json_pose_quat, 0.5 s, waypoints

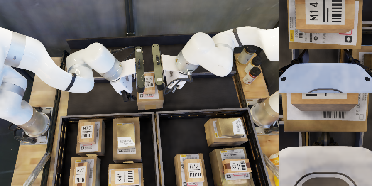R 85 -65 194, -1 29 -96, 100 2 -1, 0. L 81 75 180, 0 -38 -92, -100 -2 0, 78. Camera -321 50 988, 43 0 -90, -4 -100 -2
{"right": {"position": [0.085, -0.065, 0.194], "rotation": [0.108, -0.694, -0.705, -0.099], "gripper": 0.000}, "left": {"position": [0.081, 0.075, 0.180], "rotation": [0.137, 0.700, -0.688, 0.138], "gripper": 0.078}}

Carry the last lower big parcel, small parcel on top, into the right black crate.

{"right": {"position": [0.012, -0.126, 0.200], "rotation": [0.104, -0.692, -0.706, -0.107]}, "left": {"position": [0.009, 0.003, 0.187], "rotation": [0.141, 0.692, -0.693, 0.145]}}
